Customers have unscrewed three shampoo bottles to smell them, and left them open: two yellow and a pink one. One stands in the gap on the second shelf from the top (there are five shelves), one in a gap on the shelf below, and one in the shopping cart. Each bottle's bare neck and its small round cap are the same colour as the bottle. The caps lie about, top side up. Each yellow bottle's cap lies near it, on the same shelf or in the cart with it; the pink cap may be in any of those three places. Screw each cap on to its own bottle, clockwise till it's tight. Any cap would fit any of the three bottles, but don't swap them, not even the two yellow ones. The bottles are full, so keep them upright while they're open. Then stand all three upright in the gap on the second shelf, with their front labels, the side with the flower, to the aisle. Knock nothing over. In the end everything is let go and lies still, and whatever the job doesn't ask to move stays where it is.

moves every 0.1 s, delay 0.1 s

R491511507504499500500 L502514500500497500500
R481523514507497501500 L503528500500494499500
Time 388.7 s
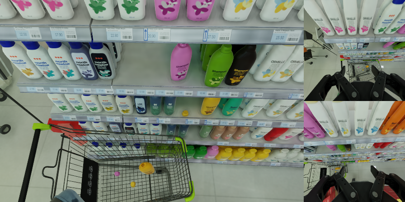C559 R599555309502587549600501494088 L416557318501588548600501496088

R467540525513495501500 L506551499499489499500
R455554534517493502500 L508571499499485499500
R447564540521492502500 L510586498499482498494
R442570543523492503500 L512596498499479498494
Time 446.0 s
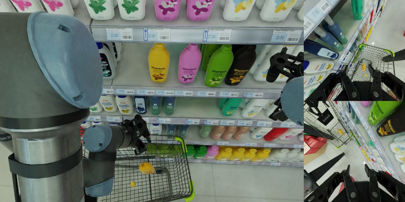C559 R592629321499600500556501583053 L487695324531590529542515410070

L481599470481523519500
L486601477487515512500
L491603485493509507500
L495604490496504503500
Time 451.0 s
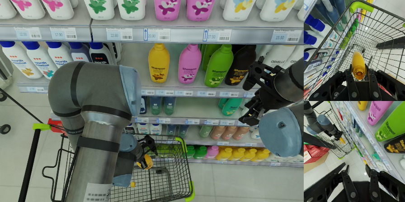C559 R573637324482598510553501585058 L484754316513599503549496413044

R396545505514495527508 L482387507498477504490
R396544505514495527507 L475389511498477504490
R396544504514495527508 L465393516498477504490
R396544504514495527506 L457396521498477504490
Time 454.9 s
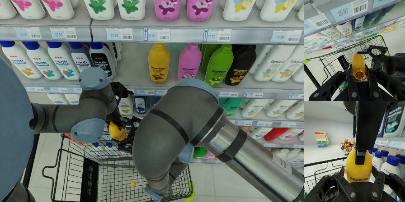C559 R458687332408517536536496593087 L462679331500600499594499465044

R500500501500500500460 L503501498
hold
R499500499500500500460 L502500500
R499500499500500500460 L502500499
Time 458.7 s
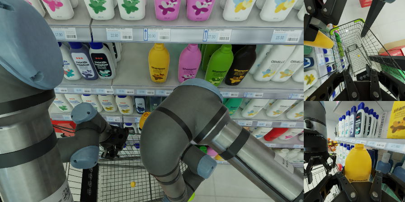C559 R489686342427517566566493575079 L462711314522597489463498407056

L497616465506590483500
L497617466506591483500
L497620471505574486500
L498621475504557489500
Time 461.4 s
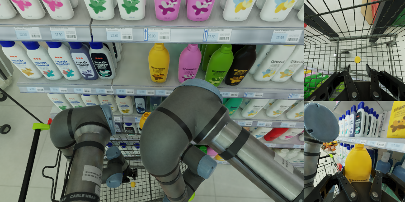C559 R489687342427517566566493575079 L461822301520594472402517489056

L504531487500500500495
L505528489500500500494
L505525491
L505522492
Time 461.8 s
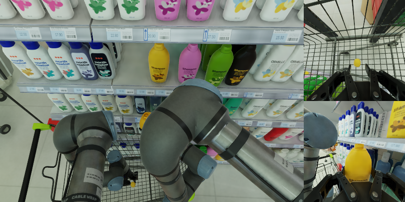C559 R489687342427517566566493575079 L462829298520594472402517489051

L505520493
L504515495
L503510497
L502506498500500500487
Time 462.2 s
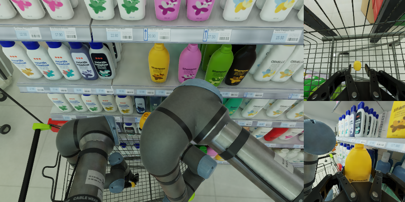C559 R489687342427517566566493575079 L463833296520594472402517489050

L502503499500500500487
L502501500500500500480
L501500500501500500480
L501500500501500500461
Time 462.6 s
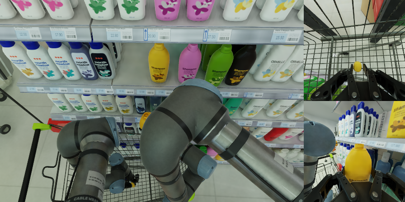C559 R489687342427517566566493575079 L463835296519594472402517489039

L501500500501500500463
L500499500500500500468
L500499500500500500469
L497484500500500500469
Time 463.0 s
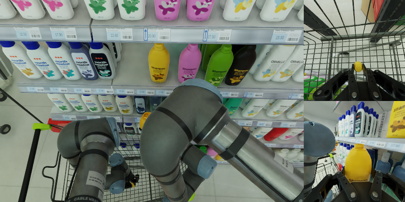C559 R489687342427517566566493575079 L463835296519594473402517489032

L495468500
L493449502
L492435505
L493420506
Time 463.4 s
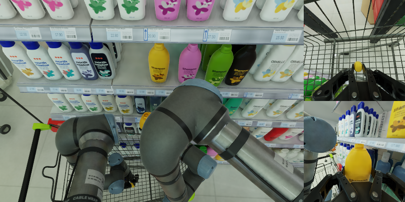C559 R489687342427517566566493575079 L463829295520594473402517489032

L495408507
L496400508
L497394509
L498392509
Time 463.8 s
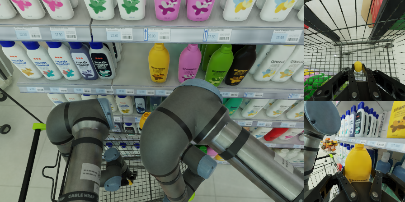C559 R489687342427517566566493575079 L462808296520594473402517489032

L498391509
L499390509
L499390509
L499390509
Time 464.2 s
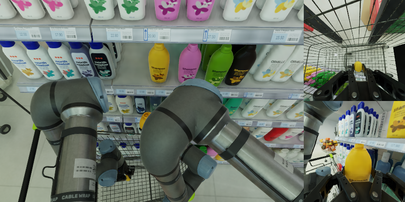C559 R489687342427517566566493575079 L462782299520594473402517489032

L500390509
L501391510499486499490
L502391511497471499490
L502391513496456498490
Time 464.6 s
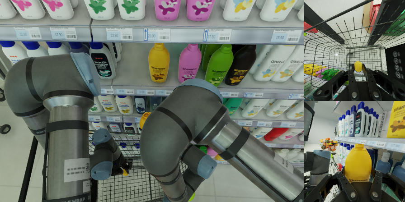C559 R489687342427517566566493575079 L462756301520594473403517486032

L502391515495446498490
L503391516495440498490
L503391517494438497490
L503391518494436497490
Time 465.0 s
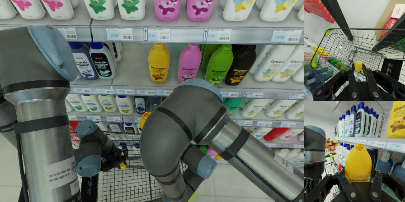C559 R489687342427517566566493575079 L463730305531593481417517447032

L503392518494436497490
L503392518494435497490
L503392518494435497490
L503392517495435497490
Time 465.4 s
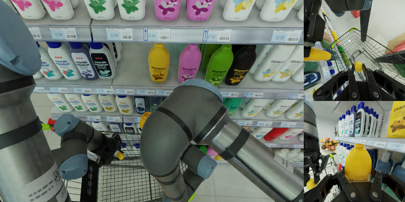C559 R489687342427517566566493575079 L464704310540592496456515412032

L503392517495435497490
R490489497 L502393517495435497490
R479478493 L502393517495435497490
R464462488 L503393516495435497490
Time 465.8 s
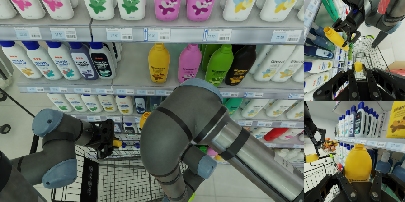C559 R489686341427517566566493575079 L464678314539591514509511401032

R451450484 L502393516495435497490
R444443481 L502397515495437497490
R441439480 L501400515495440497490
R447445482 L501416512496450497490
